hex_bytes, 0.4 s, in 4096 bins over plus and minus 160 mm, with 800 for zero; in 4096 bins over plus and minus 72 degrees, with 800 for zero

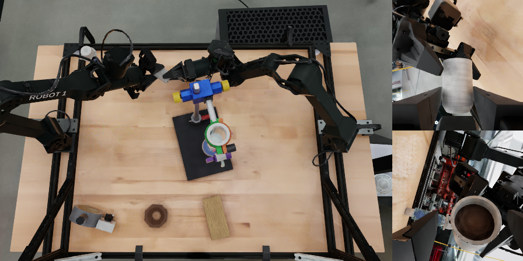R -102 825 358, -96 -2 -28, 11 -94 -31, 62. L -126 817 372, 69 59 42, -48 81 -35, 38. Camera 949, -1 98 21, 100 1 0

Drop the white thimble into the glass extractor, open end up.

7F78058068068007F8FFF7F38048027FF7F7800FFF
